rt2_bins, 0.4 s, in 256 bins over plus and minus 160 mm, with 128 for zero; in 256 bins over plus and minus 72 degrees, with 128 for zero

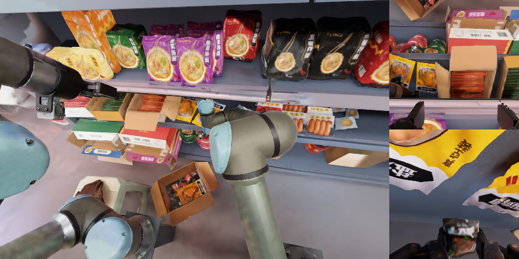R 791 155 601, 81 22 -54, -26 97 0, 37. L 372 374 978, 50 1 -86, 0 100 1, 87. Camera 85 11 1308, 51 17 -85, 17 -98 -9

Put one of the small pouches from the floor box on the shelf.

0 142 132 114 127 133 128 147 128 128 128 128 128 128 2
